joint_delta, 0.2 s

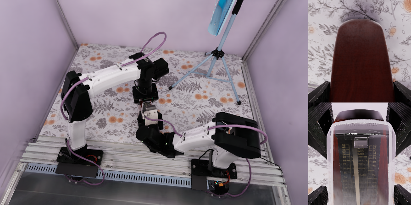R joints 83 91 34 27 62 25, 195 12 140, 93 28 -24, 29 -96 3, 60. L joints -49 111 103 -81 -1 -66, 243 28 153, 2 0 -100, 29 -96 1, 57. Camera -182 -34 840, 53 3 -85, 9 -100 2

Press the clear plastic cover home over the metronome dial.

R495499510471491510460 L499504502497506504491
